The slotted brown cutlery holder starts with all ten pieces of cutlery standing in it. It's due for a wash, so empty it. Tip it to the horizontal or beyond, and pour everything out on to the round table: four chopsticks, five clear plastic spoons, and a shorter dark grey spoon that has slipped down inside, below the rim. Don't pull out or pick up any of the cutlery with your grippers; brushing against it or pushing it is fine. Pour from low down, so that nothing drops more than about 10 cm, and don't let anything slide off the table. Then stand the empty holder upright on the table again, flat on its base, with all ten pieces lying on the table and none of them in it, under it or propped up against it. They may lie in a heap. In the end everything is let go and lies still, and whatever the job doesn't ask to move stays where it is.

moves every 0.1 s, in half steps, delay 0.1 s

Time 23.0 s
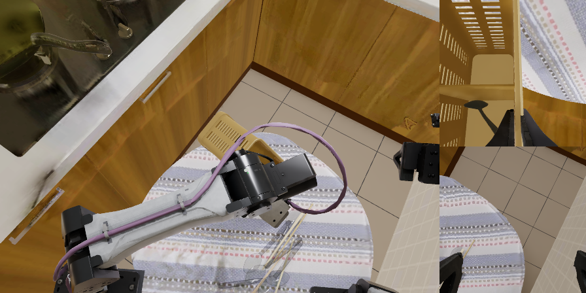C567 R599641302506589545600498491090 L515660297504593537440532426004

L490492444447470464497
L491498442447470466497
L493502442447470466497
L495502441447472466497
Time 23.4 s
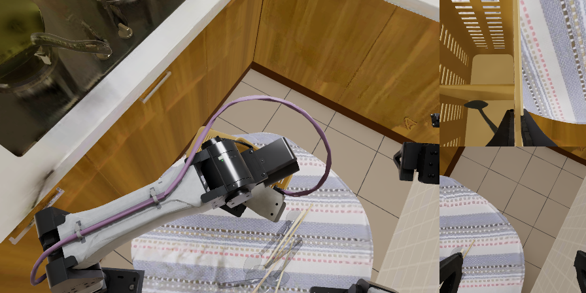C567 R599641302506589545600498491090 L511658294511597524457526414004

L499500441447472464497
L505498442447472462497
L510498445447472460497
L514496446448472458497
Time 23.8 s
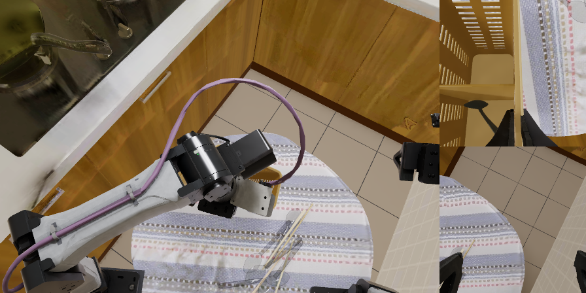C567 R599641302506589545600498491090 L506659289519598507478511403004

L516492446446472457497
L518486446446472457497
L520482448446474457497
L520480448446474457497
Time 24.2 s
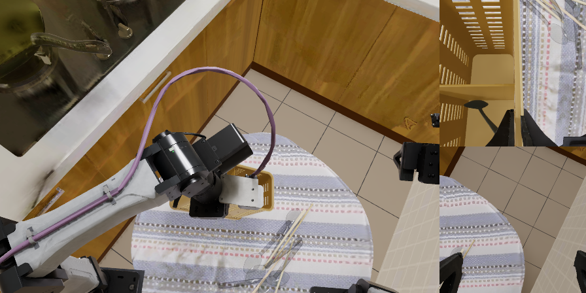C567 R599641302506589545600498491090 L503660285528596495495496400004

L520480448446476457497
L520478448444476455497
L520478448444478455497
L520478448444478455497
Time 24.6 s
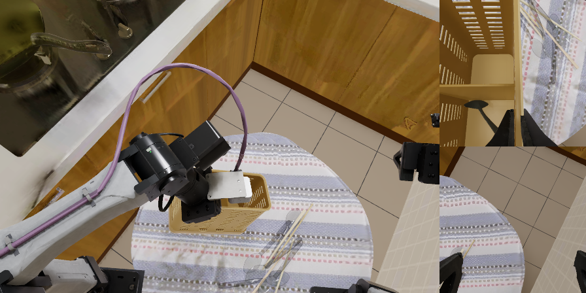C567 R599641302506589545600498491090 L500660281542589483514475404004

L522478451444480453497
L521478453442480453497
L519476454443482451497
L519476456443484451497
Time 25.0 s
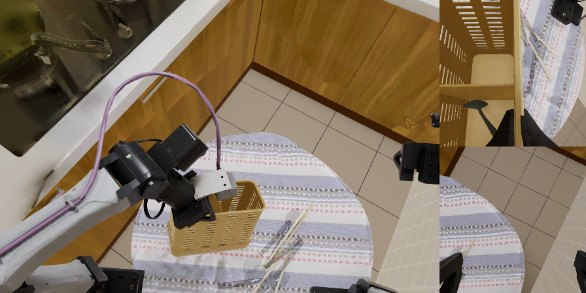C567 R599641302506589545600498491090 L497662278553581475526456414004

L517476456443486449497
L514476458443486447497
L512478459441488447497
L510476461444490445497
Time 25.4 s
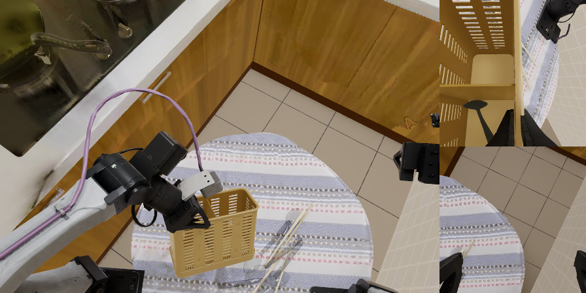C567 R599641302506589545600498491090 L494666275566568469533436430004

L510476463446492445497
L507474465450496446497
L509468467457500449497
L508464471465504450497
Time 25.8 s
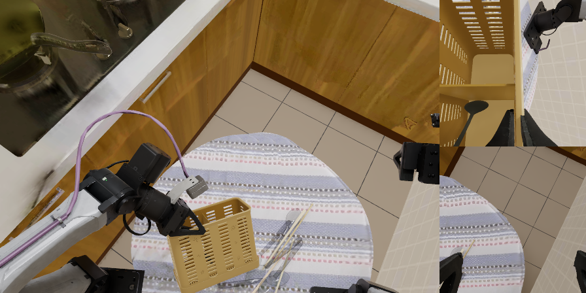C567 R599641302506589545600498491090 L492671272577554466534420451004

L508460471471508453497
L504462472472510455497
L502462472474510456497
L501466470474510458497
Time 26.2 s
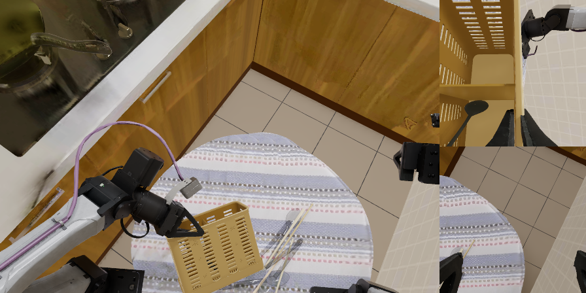C567 R599641302506589545600498491090 L491672272583544465530413461004

L501466468474510460497
L502460470480512461497
L504456474483514463497
L506454475487516466497
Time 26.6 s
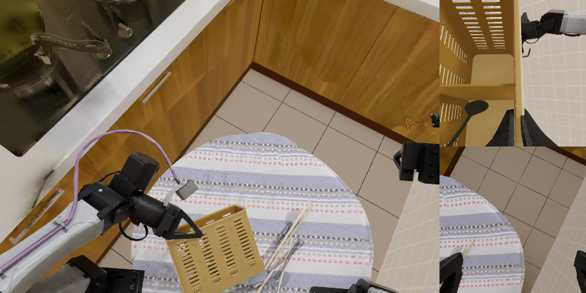C567 R599641302506589545600498491090 L490674271585538465527409468004

L504456474489516468497
L504458474489516468497
L504458474489516468497
L504460474488514470497
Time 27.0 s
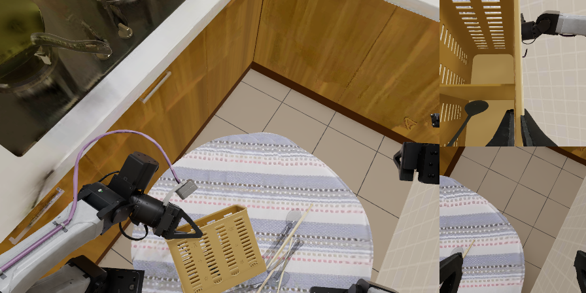C567 R599641302506589545600498491090 L491673271587535464524408468004

L502464476490514474497
L501468478491512478497
L501470482491510482497
L500474484492508485497
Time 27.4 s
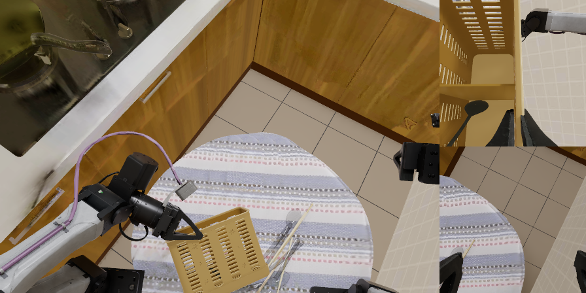C567 R599641302506589545600498491090 L491671269587529461517406469004

L500482488494508489497
L500486490495506493497
L499492494
L500496498
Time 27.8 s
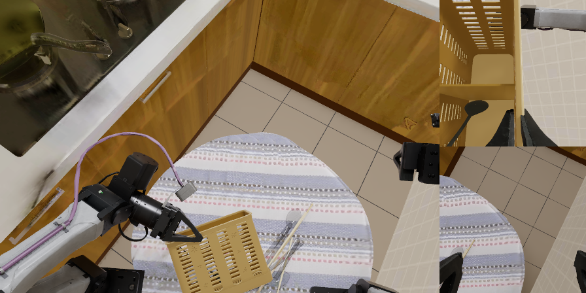C567 R599641302506589545600498491090 L491669268588523458511405471004

hold
hold
hold
L501498504
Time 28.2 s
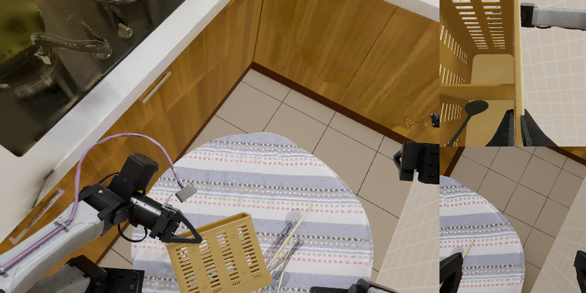C567 R599641302506589545600498491090 L491669267587523457511405472004

L501498504
L502498502
hold
hold
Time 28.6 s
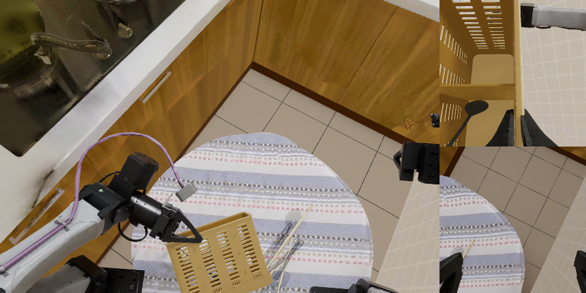C567 R599641302506589545600498491090 L491668268587523457511405472004

hold
L505502507487496504497
L510502512474494510497
L516502517463492515497
L517500519457492516497
L519496521455492514497
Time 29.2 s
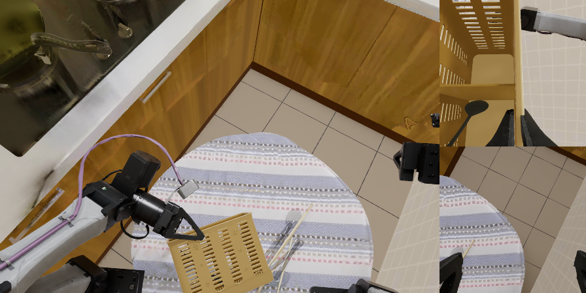C567 R599641302506589545600498491090 L492669270587523457518403486004

L517492521454492513497
L517490519452492513497
L518488517451492515497
L518490517451494515497
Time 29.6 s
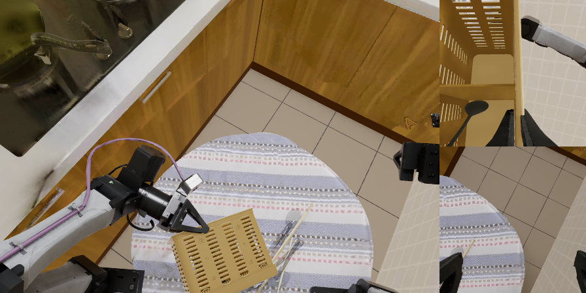C567 R599641302506589545600498491090 L495670273588520457526404509004

L518492517453494515497
L518496515455496514497
L514498512457496514497
L514500512460496512497
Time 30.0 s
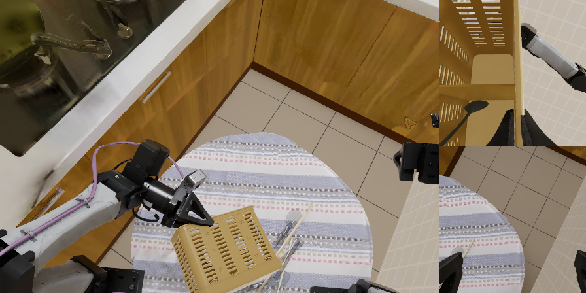C567 R599641302506589545600498491090 L497670276588518456533410529004

L515500510462496510497
L513502510462498510497
L513504510464498511497
L513508508462498512497
